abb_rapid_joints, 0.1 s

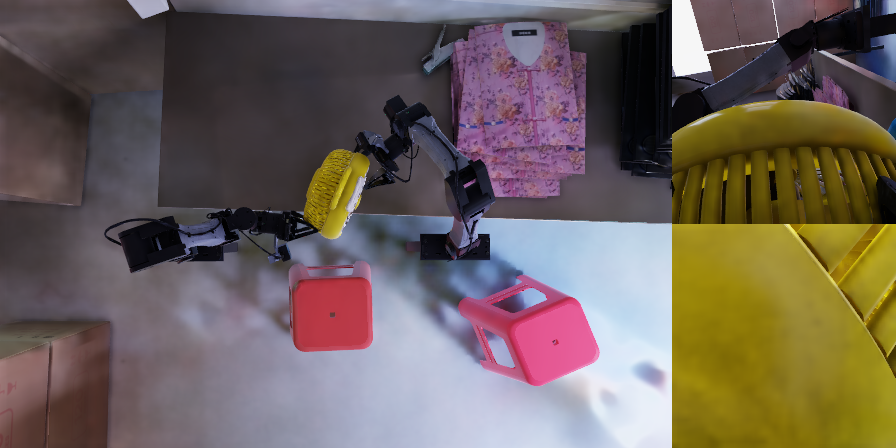R joints 30 113 82 -77 -70 -77, 204 -103 175, -56 76 -32, 78 35 -51, 98. L joints -71 85 17 66 25 100, 55 27 186, -10 -99 -2, 16 1 -99, 98. Camera 10 5 1487, 4 -3 -100, 0 -100 3
T_ROB_R: MoveAbsJ [29.6,113.4,82.1,-77.1,-70.1,-76.7], vmax, fine, tool0;
T_ROB_R: g_MoveTo 98.2;
T_ROB_L: MoveAbsJ [-71.0,84.7,16.9,66.3,24.8,100.0], vmax, fine, tool0;
T_ROB_L: g_MoveTo 97.6;

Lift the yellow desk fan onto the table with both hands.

T_ROB_R: MoveAbsJ [25.5,111.7,80.2,-82.9,-73.1,-84.1], vmax, fine, tool0;
T_ROB_L: MoveAbsJ [-61.2,97.0,25.1,78.0,39.0,97.0], vmax, fine, tool0;
T_ROB_L: g_MoveTo 98.2;
